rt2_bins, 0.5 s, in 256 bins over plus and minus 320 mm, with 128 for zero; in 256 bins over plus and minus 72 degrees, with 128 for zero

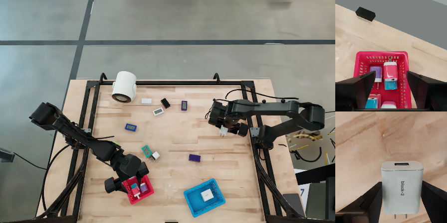R 64 -276 49, 0 0 -100, -39 -92 0, 37. L -225 170 89, -56 -28 -78, -45 89 0, 53. Camera -292 21 1027, 43 0 -91, 0 -100 0

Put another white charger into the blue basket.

0 127 132 130 128 128 131 255 128 128 128 128 128 128 83
